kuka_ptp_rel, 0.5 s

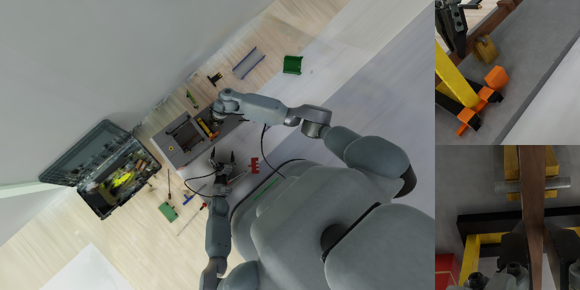R joints -38 76 -11 64 146 24 63, 453 -35 53, 3 33 -94, -100 8 0, 12. L joints 74 -59 18 -73 13 -29 -10, 309 9 90, 65 -71 -28, -75 -54 -38, 101. Camera 294 68 1283, 4 -4 -100, -68 -74 0

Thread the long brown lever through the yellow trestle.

R: PTP_REL {A1 -0.08, A2 -0.33, A3 0.03, A4 -0.21, A5 0.25, A6 -0.48, A7 -0.22}
R: GRIP(0.0)
